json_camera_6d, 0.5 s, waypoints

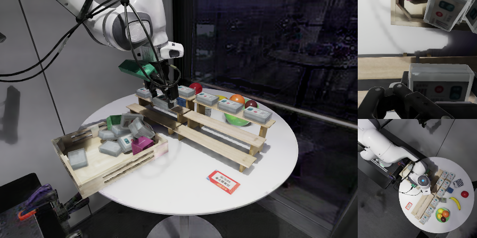R -57 -55 719, 9 80 59, -72 -36 59, 76. Camera 453, -1 -87 -49
{"arm": {"position": [-0.057, -0.055, 0.719], "rotation": [-0.686, 0.478, -0.548, -0.722, -0.359, 0.591], "gripper": 0.076}}

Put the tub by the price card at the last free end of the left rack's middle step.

{"arm": {"position": [-0.032, -0.074, 0.794], "rotation": [-0.669, 0.479, -0.568, -0.735, -0.320, 0.597], "gripper": 0.037}}
